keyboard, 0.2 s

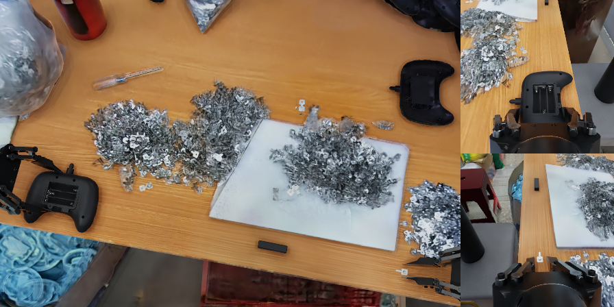R 289 1028 128, -69 71 13, 18 -1 98, 19. L -297 1028 261, 64 76 -10, -17 0 -99, 67. Camera 1038, 0 95 30, 100 0 0

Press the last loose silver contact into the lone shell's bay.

R> q1 L> x7
